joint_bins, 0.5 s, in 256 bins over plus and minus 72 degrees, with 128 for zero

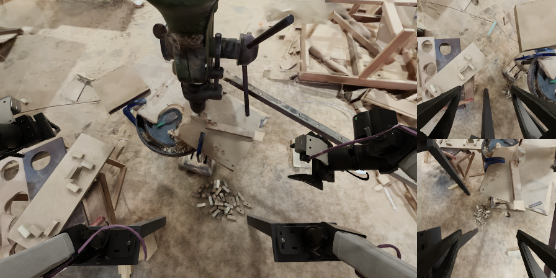R joints -14 76 46 -61 -38 -89, 214 -256 130, 13 60 -79, 97 -25 -3, 88. L joints 31 82 61 -45 4 3, 290 469 157, 37 15 -92, 44 -90 3, 82. Camera 107 -3 612, 35 -1 -94, -1 -100 1

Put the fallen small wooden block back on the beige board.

128 128 128 128 128 128 253 135 142 120 147 126 122 235
